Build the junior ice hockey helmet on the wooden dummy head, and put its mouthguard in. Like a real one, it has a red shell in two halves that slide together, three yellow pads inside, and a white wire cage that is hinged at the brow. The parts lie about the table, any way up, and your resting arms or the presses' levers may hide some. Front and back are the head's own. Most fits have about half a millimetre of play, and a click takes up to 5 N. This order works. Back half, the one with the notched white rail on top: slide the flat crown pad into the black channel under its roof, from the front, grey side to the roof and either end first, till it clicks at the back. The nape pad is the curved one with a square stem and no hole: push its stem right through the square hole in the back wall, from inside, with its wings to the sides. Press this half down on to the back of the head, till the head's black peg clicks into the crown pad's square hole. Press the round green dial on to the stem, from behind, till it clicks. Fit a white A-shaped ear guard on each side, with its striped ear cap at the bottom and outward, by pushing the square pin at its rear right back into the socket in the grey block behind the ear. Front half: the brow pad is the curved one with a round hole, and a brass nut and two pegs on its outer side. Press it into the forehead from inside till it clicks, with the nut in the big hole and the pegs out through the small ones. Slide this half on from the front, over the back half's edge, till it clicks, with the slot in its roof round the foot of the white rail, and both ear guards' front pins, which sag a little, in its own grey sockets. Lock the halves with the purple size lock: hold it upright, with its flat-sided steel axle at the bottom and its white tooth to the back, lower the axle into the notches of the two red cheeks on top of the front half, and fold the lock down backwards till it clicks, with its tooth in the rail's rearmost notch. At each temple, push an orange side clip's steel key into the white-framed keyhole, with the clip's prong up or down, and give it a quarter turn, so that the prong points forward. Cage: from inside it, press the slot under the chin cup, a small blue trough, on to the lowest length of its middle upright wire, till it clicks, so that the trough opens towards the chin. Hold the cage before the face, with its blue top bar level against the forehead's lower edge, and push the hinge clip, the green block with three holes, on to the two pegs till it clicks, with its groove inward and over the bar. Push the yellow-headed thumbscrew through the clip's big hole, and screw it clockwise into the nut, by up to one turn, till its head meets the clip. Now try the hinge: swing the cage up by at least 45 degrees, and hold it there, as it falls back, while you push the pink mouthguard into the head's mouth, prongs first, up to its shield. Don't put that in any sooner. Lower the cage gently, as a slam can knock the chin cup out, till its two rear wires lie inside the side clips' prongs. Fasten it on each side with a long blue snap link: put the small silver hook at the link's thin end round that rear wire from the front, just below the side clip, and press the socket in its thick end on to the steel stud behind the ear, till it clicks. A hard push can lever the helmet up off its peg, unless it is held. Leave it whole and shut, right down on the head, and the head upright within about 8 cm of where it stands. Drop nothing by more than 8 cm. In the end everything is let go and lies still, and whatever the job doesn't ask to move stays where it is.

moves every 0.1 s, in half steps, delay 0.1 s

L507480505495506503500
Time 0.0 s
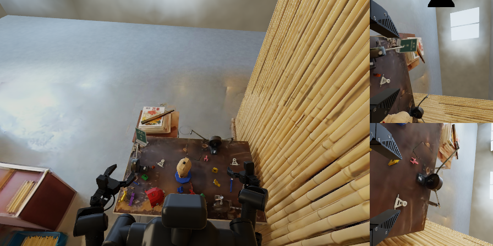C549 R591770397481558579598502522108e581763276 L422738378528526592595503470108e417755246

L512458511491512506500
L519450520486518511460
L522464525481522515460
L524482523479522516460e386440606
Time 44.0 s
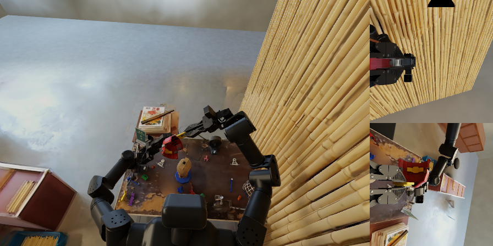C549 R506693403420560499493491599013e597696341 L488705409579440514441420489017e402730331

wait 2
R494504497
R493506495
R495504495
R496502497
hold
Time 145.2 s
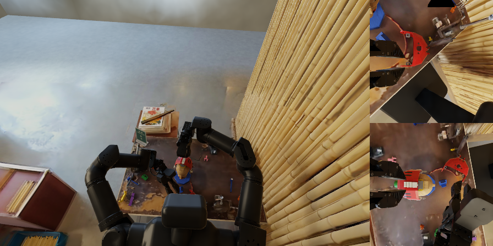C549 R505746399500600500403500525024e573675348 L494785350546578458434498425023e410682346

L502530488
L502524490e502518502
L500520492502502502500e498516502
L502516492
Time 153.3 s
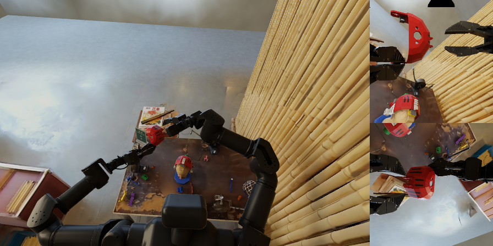C549 R478696414444575535455437563041e586663341 L460725404571522567543561434003e370700291

L498490502
L502492500
L502492500
L502492500
L502492500
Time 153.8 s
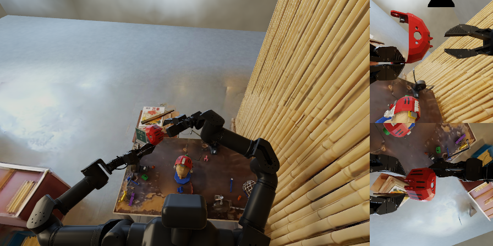C549 R478696414444575535455437563041e586663341 L459725404571521568544562435003e370700290

L500496500
hold
hold
hold
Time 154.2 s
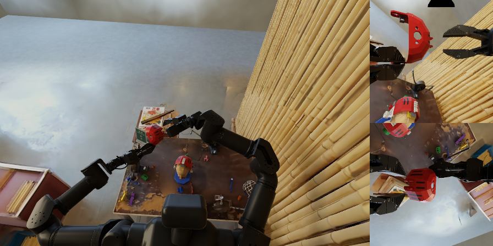C549 R478697414444575535455437563041e586664341 L460724404571521567544562435003e370700290

R491514506
R481524513498500502500
R478532510
R484524507496500499500
R487518506
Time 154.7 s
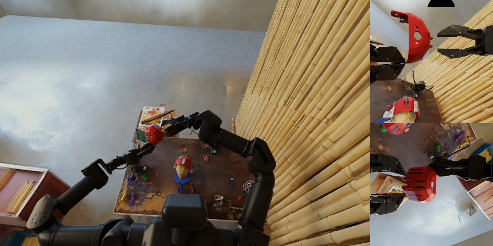C549 R475700416443575534456437564041e583665343 L459724404571521568544562435003e370700290

R489516504
R491518504
R491516504
R491512502
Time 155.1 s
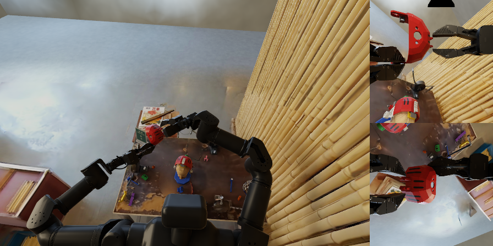C549 R473703418443575534456438565041e581666344 L459724404571521568544562435003e370700290

R491512502
R491514502
R493512503
R496508499
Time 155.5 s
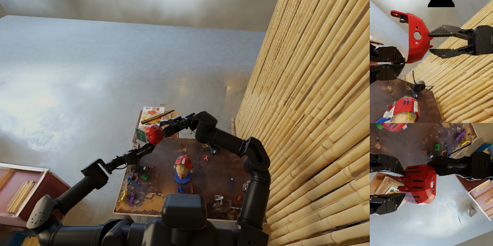C549 R472705418443575534456438565041e580667344 L459724404571521568544562435003e370700290

R498504500
R498504498500500500460
R498504498500500500460
R500504498500500498469
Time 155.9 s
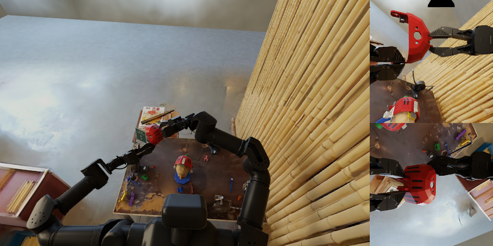C549 R472705419443575534456438565030e580667345 L459724404571521568544562435003e370700290

R500502500500500498473
R500502500500500500472
R500502500500500500472
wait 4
L502500498500502500514
L502498498500502500510
L500500502500500500507
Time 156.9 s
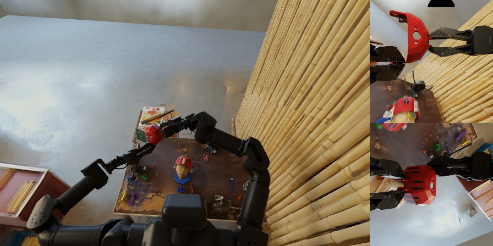C549 R472706418444575534456438565029e579667345 L460724404571520567543562435008e370700290

R500496500 L495502503
R500496500 L497502504
R500496500
R500496500
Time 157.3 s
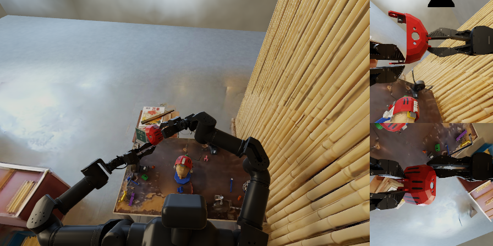C549 R472706418444575534456438565029e579667345 L460724404571521567543562435012e369701290

R500496500 L491498492
L483496484
L474492477
L474490477
L478490479
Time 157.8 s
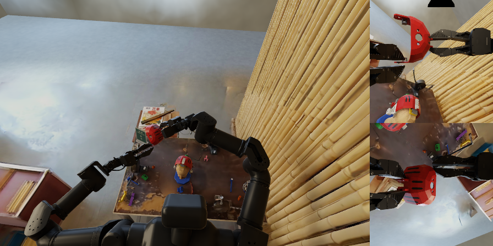C549 R472706418444575534456438565029e580667345 L456723401571521567544562435012e369703285

L483490482
L487492485
L488494489
L490496490
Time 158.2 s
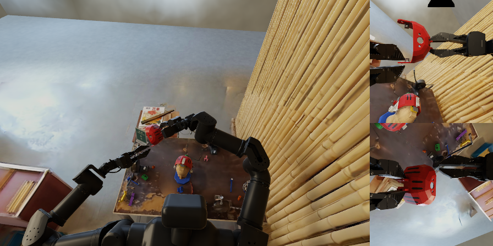C549 R472705418444575534456438565029e580667345 L452722397571521567544562435012e370707279

L490498490
L490498490
L492498490
L495498495
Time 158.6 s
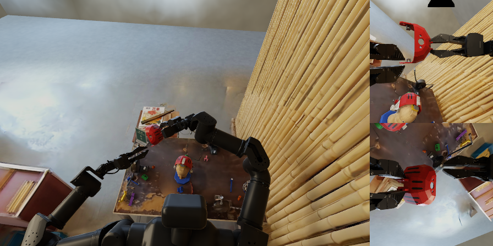C549 R472705418444575534456438565029e580667345 L450721395571521567544562435012e370708276

hold
hold
hold
L487506491505506507500
L475510483510512512500
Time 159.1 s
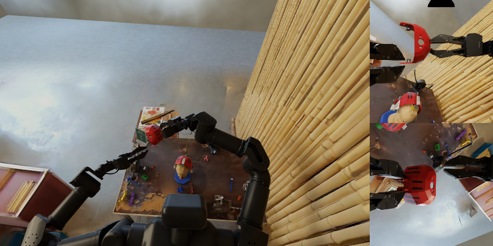C549 R472705418444575534456438565029e580667345 L450721394572521567542563435012e370709275

L457526479515516515523
L450540474521520520523
L464534487510510512517
L468534488510510512507
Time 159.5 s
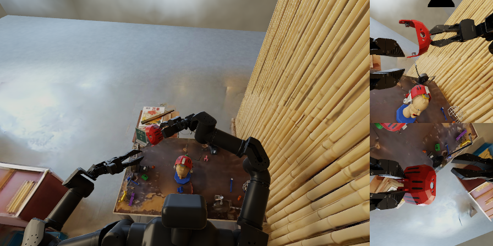C549 R472705418444575534456438565029e580667345 L442726390577522560527574439031e370709275

L464544475517518518500
L464540485512512512500
L464540487510512512500
L461546478515518515500
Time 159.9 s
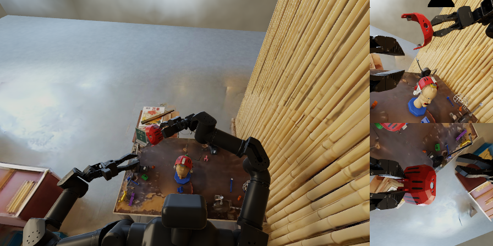C549 R472705418444575534456438565029e580667345 L436733385581524554513582444034e370709277

L462542485512512512500
L464544485511512514500
L463548481517518518500
L464544485513514515500
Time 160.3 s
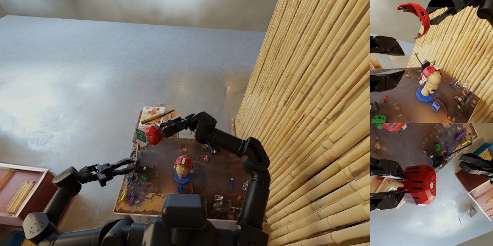C549 R472705418444575534456438565029e580667345 L430742381584527547497588453035e370706283

L462544485511512514500
L461552478513516515500
L465544483512514512500
L464544485511514514500
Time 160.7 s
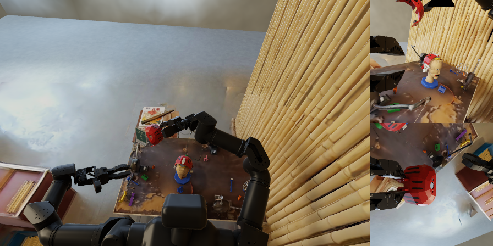C549 R472705418444575534456438565029e580667345 L422752377586532541483592463035e370701292

L461552480515516517500
L467546481513514515500
L469546482514514513500
L469552480516516513500
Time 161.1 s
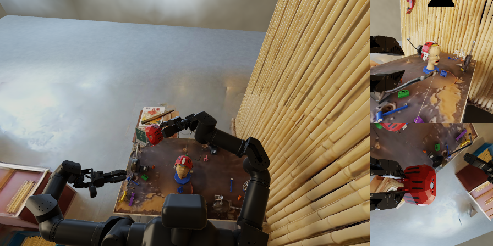C549 R472705418444575534456438565029e580667345 L415762373586538535470592475035e371697297

L473548481514516513500
L471550480511516514500
L469556480513516515500
L470558478514514513500
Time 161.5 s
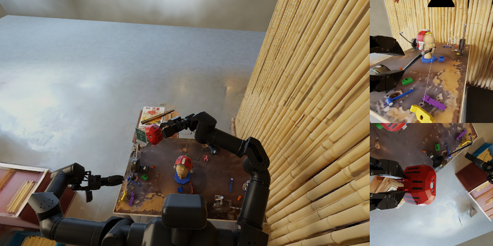C549 R472705418444575534456438565029e580667345 L408773369585543529458590489035e371697298

L472558476512514512500
L470562476511516514500
L472560476512516512500
L483540482507510507500
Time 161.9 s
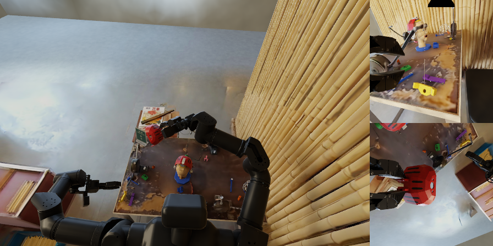C549 R472705418444575534456438565029e580667345 L401785365584549525449586504035e371698298

L485534485505506507500
L485532491507506507500
L488534488505506505500
L490528490503506505500
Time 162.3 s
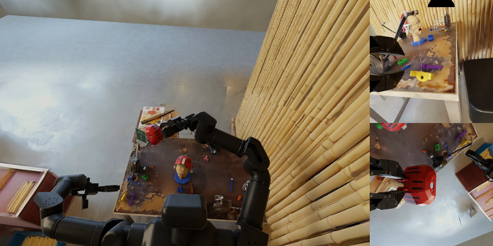C549 R472705418444575534456438565029e580667345 L398792363582552523445583511035e371699299

L492522490501504504500
L493518493502504502500
L493516495502504502500
L493514495
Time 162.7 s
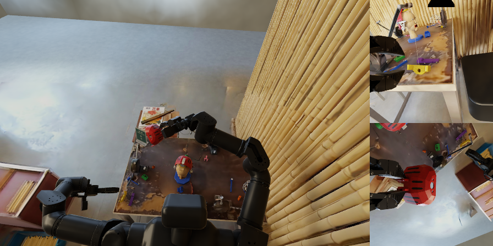C549 R472705418444575534456438565029e580667345 L396796361582554522443581514035e372699300

L495514495502502502500
L495514495504502503500
L497510495
L499506496
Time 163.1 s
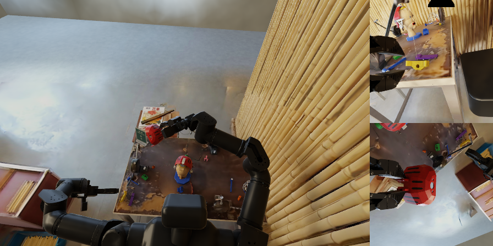C549 R472705418444575534456438565029e580667345 L395799361581554522442580516035e372699301

hold
hold
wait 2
L517510505
L529520508500502502500
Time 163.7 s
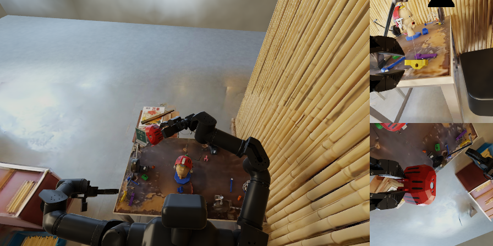C549 R472705418444575534456438565029e580667345 L396799361581555522442580516035e372699301

L532522504
L524516503
L520512504
L518510503
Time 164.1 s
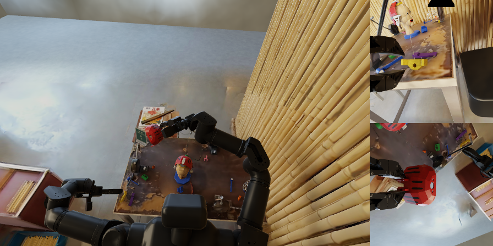C549 R472705418444575534456438565029e580667345 L401803362581555521441579517035e373699304

L516508503
L514508503
L512506502
L510506502
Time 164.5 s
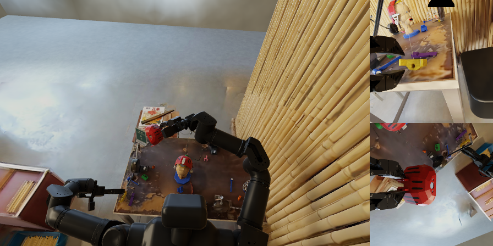C549 R472705418444575534456438565029e580667345 L403805363581555521441579517035e373700306

L512508502
L512506502
L506502501
hold
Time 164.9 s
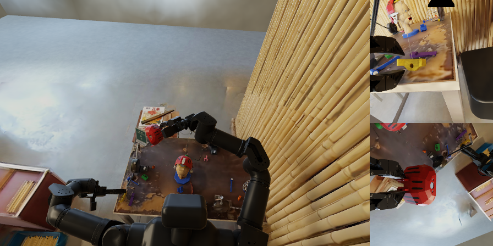C549 R472705418444575534456438565029e580667345 L405806363581556521441579517035e374700307

L502500502500500500465
L502498500500500500465
L500498500500500500475
L500500500500500500485
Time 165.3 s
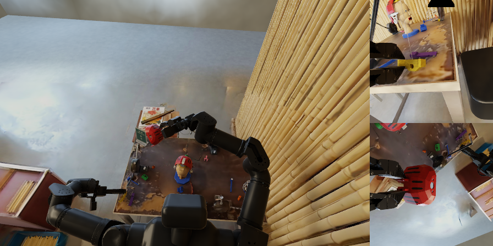C549 R472705418444575534456438565029e580667344 L405806363581556521441579517015e374700307

L500500500500500500485
L500500500500500500485
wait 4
R505492483500494508490 L500488500
R511486465501490516490 L500476500
R520482451501486525490 L502454502
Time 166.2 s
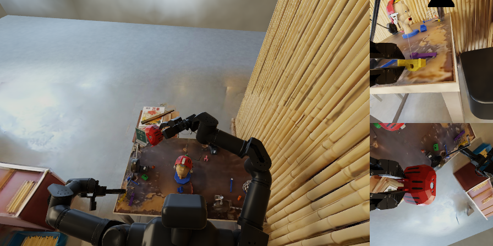C549 R472704416440573533456436563029e583668344 L405805363581556520441579516015e373700305

R520478437503482529490 L501436504
R516488458500488520490 L504450509
R515488456500488520490 L497452507508500500490
R515480442503482529490 L485448493508500502490
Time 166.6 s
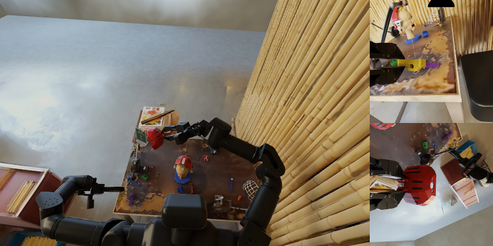C549 R475700406425561527462428558029e596675340 L405795362580556520441579517015e371700297

R518486459500488520490e545544480 L491454504508498500490
R516494469499492516490e532540484 L496444509511500496490
R510484457502488521490 L491434496509502498490
R517486456502488523490 L488424498511500498490
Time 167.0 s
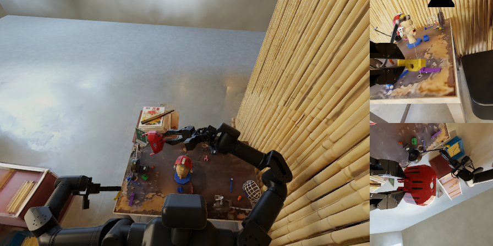C549 R478696397415548520468421553029e605682336 L402786360580555522441578520015e370705286

R511494474500492512490 L495446505509500498490
R512492472500492512490 L504450503507502495490
R512484460502488519490 L507440495507502493490
R517486456502488523490 L509426498510502492490
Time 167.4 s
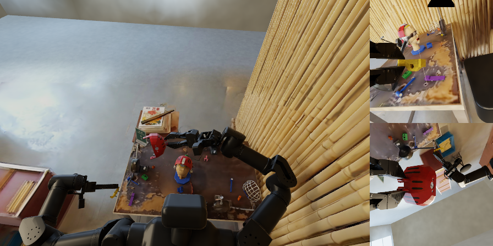C549 R480693389408537514474417550029e610686332 L401774360582552525443578525015e370707280

R511494474499492514490 L504454499505502495490
R511494474499492514490 L516458503505504493490
R512484462500488518490 L528448503506506489490
R517486456500488522490 L536434505507506485490
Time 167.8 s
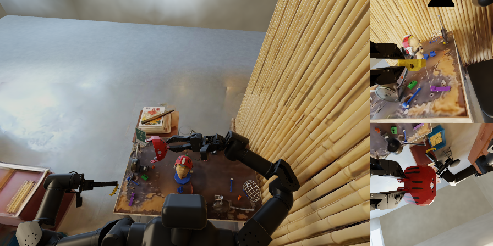C549 R483690382403525507481414547029e614691329 L404763360585546525448580529015e370707278

R509492473499492514490e508528489 L522458504504504491490
R509494473500492512490e506530491 L529464508504506491490
R512484462502488519490 L545458509505508485490
R517484454502488523490 L555452511505508483490
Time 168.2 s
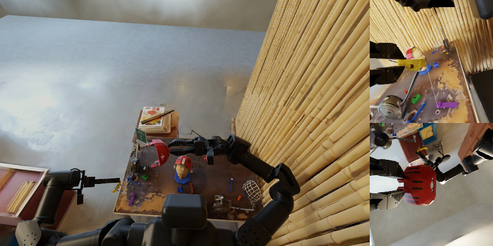C549 R485687375401513499488411545029e616696326 L410753361590537523457584534015e370706279

R511494474499492514490 L533472506502506490490
R509494473499492514490 L535474507502508490490
R513486464500490518490 L549464510503510484490
R517486456502488521490 L559460511506512481490
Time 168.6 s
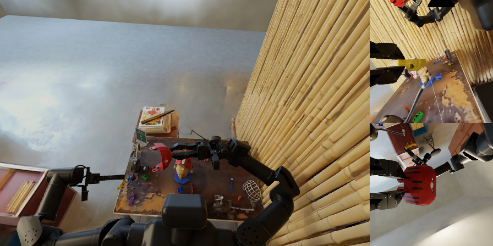C549 R488684367400500492496410543029e617700325 L419745363595526519468587538015e369705282

R509492473501492515490 L537478507502508488490
R509492473499492514490 L536476503502508488490
R514486462500488518490 L548462505503510482490
R515484456502486521490 L558458505506512481490
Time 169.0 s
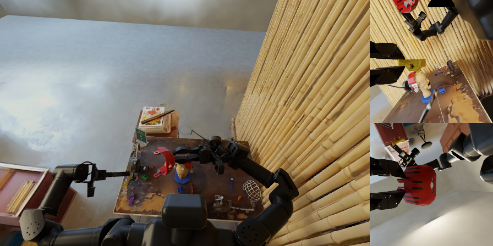C549 R490681360402488485504409542029e617703324 L429738365598515513481588543015e369702286

R509492475499492514490 L536476501502508490490
R509492473499492514490 L535474497502510488490
R514486462502488519490 L545458499505512483490
R513484456502486523490 L553454498506514481490
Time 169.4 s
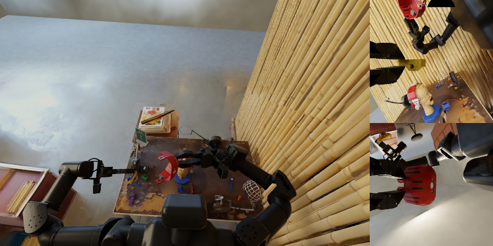C549 R493678353405477477512410542029e616707323 L438730366600504507494588547015e369700290

R507490475499492514490e490530500 L533472498502508488490
R502498492e494520497 L530472494502508488490
L538456493505510483490
L549446491508514481490
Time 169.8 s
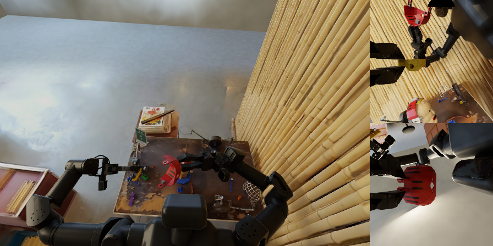C549 R495676348409470473517411542029e615711324 L445721365600492500507586550015e370697294

L530468494504508489490
L528468491502508488490
L535452488505508483490
L543442486508510479490
